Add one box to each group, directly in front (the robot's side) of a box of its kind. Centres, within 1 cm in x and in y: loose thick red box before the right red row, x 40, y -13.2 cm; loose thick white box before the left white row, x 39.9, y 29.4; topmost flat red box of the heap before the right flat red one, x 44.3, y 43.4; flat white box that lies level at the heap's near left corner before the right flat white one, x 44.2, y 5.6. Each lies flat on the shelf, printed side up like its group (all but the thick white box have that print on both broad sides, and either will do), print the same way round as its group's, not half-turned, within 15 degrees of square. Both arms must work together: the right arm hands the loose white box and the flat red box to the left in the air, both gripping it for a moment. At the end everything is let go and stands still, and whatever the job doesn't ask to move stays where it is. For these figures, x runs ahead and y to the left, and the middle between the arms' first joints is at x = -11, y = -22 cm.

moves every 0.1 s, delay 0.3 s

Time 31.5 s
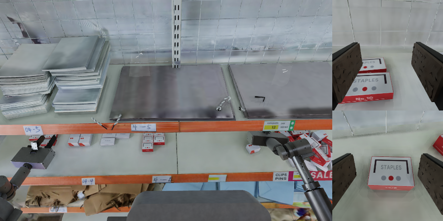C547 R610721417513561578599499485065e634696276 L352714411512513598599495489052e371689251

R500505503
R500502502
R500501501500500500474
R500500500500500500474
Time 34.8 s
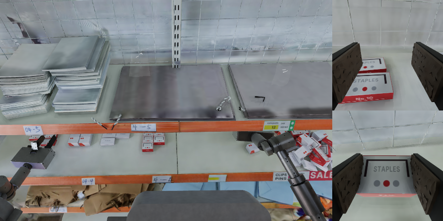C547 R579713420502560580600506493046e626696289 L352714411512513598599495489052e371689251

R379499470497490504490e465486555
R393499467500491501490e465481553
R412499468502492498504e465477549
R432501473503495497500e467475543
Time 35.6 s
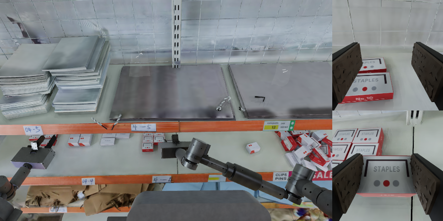C547 R497716401479562575598515515046e602685327 L352714411512513598599495489052e371689251

R496498500501500500490e496496504
hold
R500500500500500500504
hold
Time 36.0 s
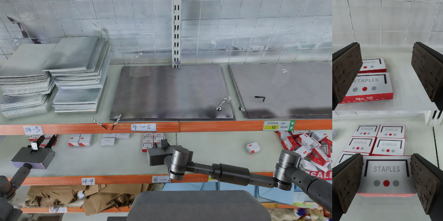C547 R489716397480558579598511517046e595678335 L352714411512513598599495489052e371689251

R500500500500500500490
R501504503500503498490
R501508505499506496504
R500510506499507496500e477508483
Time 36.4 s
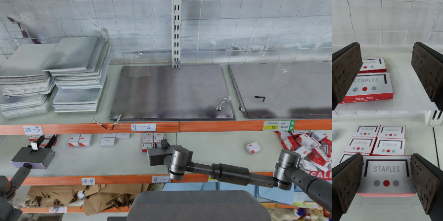C547 R489716397480558579598511517046e593678334 L352714411512513598599495489051e371689251

R499511506499507495490e474510479
R500507502499504497490
R499508501499504498504
R500509505499506496500e478502486
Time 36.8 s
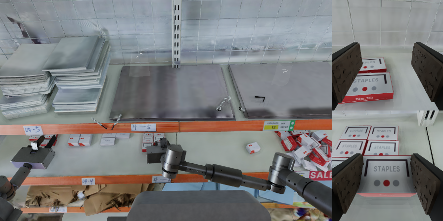C547 R490720401492560580600505507046e587679331 L352714411512513598599495489051e371689251

R499507505499504497490e482505484
R497505503
R498505501500501500504
R499502501
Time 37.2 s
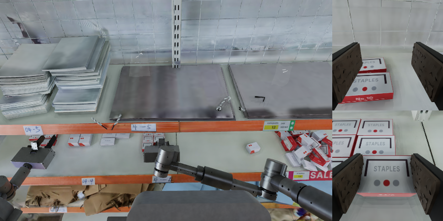C547 R489722402499561579600501500046e580680326 L352714411512513598599495489051e371689251

R500500501500500499514e497504491
R500500500500500500510e497505491
hold
hold
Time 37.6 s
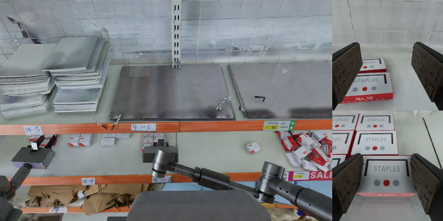C547 R489723403501561579600500499055e578681324 L352714411512513598599495489051e371689251

hold
hold
hold
R501497500500500508500
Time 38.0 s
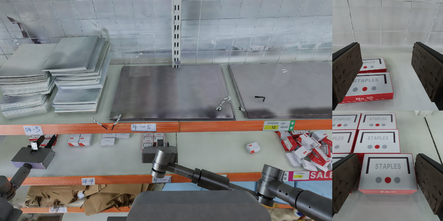C547 R489724403500561579600501499057e578682322 L352714411512513598599495489051e371689251

R501493500500500516500
R503493500500500519500
R505496501499500519500
R500499501499500510500e512509489
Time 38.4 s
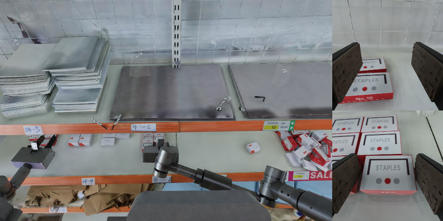C547 R489722403493561579599512499057e582684321 L352714411512513598599495489051e371689251

R495500501e495502494
R492500499
R493500500
R498494500501500500500
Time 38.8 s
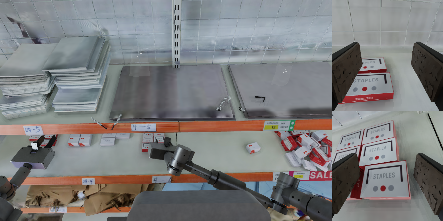C547 R489721403483560579596529499057e589688318 L352714411512513598599495489051e371689251

R502488501502501500500
R506488499503500499500
R507489496503498497500
R508489495503498497500
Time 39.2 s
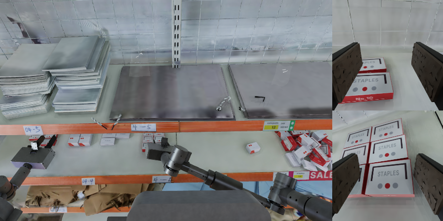C547 R487719403483558579596529499057e588688318 L352714411512513598599495489051e371689251

R505495497
R504494498501499498508
R507490496502499497508
R507491496502499497500
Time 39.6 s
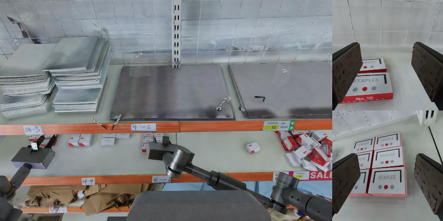C547 R489714401482556581596527503057e590688319 L352714411512513598599495489051e371689251

R503496499
hold
hold
hold
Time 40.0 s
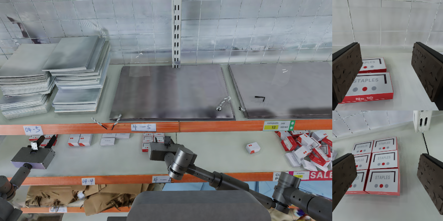C547 R491711400484555582597523504064e591688319 L352714411512513598599495489051e371689251

R507500504501501500500e506501500
R525502515504503500500e519503500
R550503527509505500500e538505499
R573504534512507499500e555506496
R591505534514507497500e569503492
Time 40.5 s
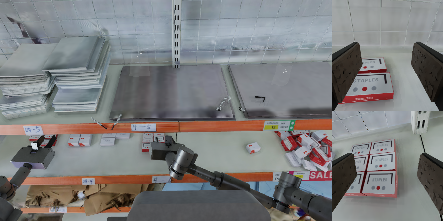C547 R496711403485552584597523503064e597689319 L352714411512513598599495489051e371689251

R604504528516505495500e582498486
R611504516516503492500e590491478
R610503502515500490500e592482470
R602501487513496489500e591472463
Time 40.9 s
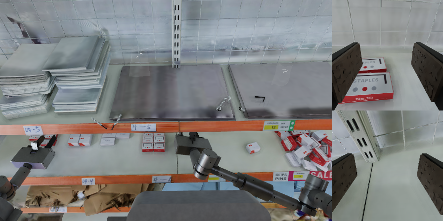C547 R532712416495534594598520499064e623688315 L352714411512513598599495489051e371689251

R592503473510493488500e586462459
R578504464506491488500e576455459
R565506457502490488500e564451460
R551505456500490490500e552450465
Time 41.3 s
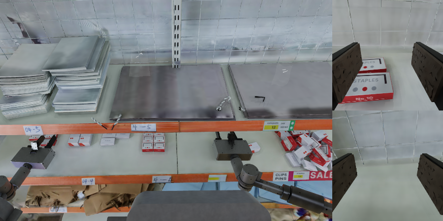C547 R574713411493515599600505507064e659678301 L352714411512513598599495489051e371689251

R540506460499491492500e539455471
R527504469498493493500e526464479
R515502481498496496500e515478488
R506501493e505491496
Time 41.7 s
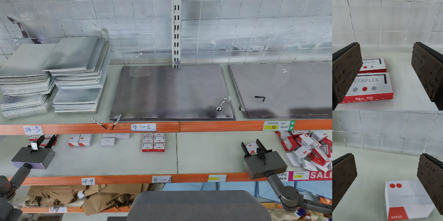C547 R595715393480516597597491522064e682661287 L352714411512513598599495489051e371689251

R502500499
hold
hold
hold
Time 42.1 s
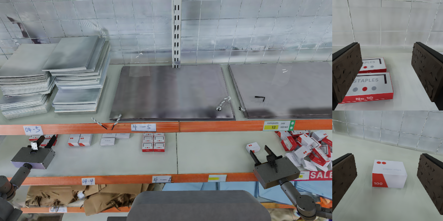C547 R600716388477518596596488525064e687654283 L352714411512513598599495489051e371689251

R500504504500499503500
R501508508500498506500
R501506507500499504500
R501507507500499504500
R501509509500498505500
R500507507500498503500
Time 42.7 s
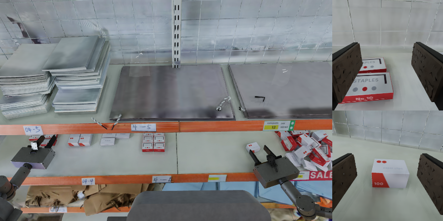C547 R600718390475517595596494527064e687654284 L352714411512513598599495489051e371689251

R499507506
R498509508500500501500e494511498
R498509508e493512497
R498508507
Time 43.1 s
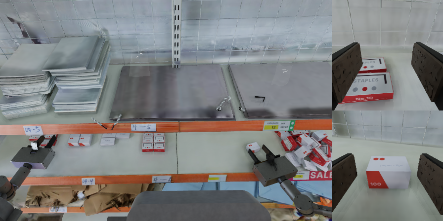C547 R600721393471516595596499529064e686656285 L352714411512513598599495489051e371689251

R499506504
R499502501
R500500500500500500473
R500500500500500500473
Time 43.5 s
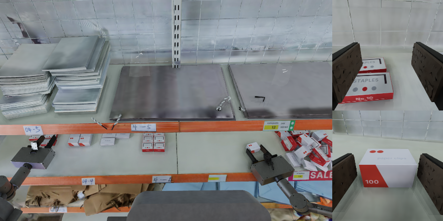C547 R599725396471516595596500529064e684659285 L352714411512513598599495489051e371689251

R500500501500500500490
R500500500500500500493
R500500500500500500493
R500500500500500500493
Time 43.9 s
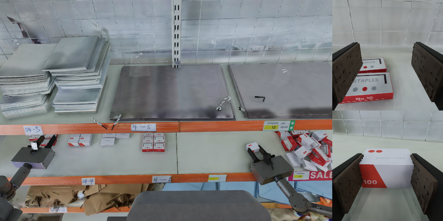C547 R599725396471516595596500529044e683659285 L352714411512513598599495489051e371689251

R500494500
R501488500
R501490500500501500504
R497490500500505501490
R494489499500509502490
R494492499500507503504
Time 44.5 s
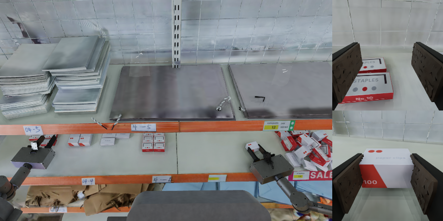C547 R599722396471516594596500529044e683659285 L352714411512513598599495489051e371689251

R493493498499508503500
R492491498499511503490
R493494498500508503490
R493495498500507502504
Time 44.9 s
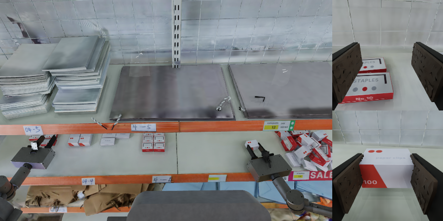C547 R597718396483516597599502516044e680664284 L352714411512513598599495489051e371689251

R493493499499509502500
R495495499499505502490
R497500499
R500500500501501500504
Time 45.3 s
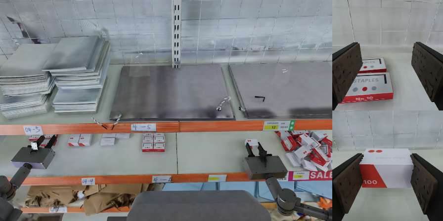C547 R594715395496516599600506504044e675670283 L352714411512513598599495489051e371689251

hold
R500500500500500500490
hold
R500500500500500500504
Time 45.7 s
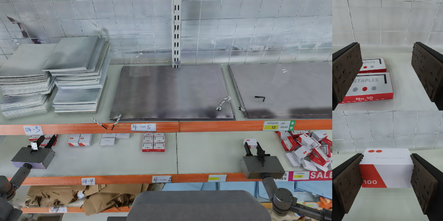C547 R593714395497515599600507502044e673672283 L352714411512513598599495489051e371689251

hold
R500500500500500500490
R496501503e496503504
R481505511499501498504e484514515
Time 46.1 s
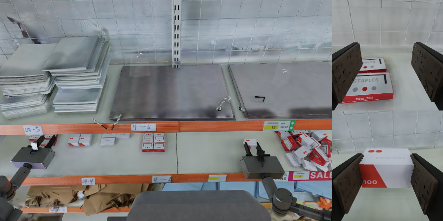C547 R593714395497516599600507502044e672673284 L352714411512513598599495489051e371689251

R459510520498501496500e465527531
R435512525497501494490e447533544
R411510524496499491490e429533553
R389504517495495489504e415527557
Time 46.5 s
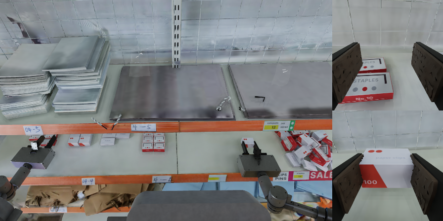C547 R588716398499516599600504501044e667676288 L352714411512513598599495489051e371689251

R375495507495492486500e405516557
R370489492495490483490e400504550
R373483478497488482490e401494540
R385479469499487482504e409486529
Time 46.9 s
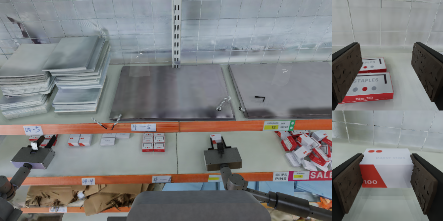C547 R542719407498524597598483507044e632687312 L352714411512513598599495489051e371689251

R405479465500488483500e423483518
R432483469501491486490e442485509
R460488479501495492490e466490503
R485495492500498497504e487496501
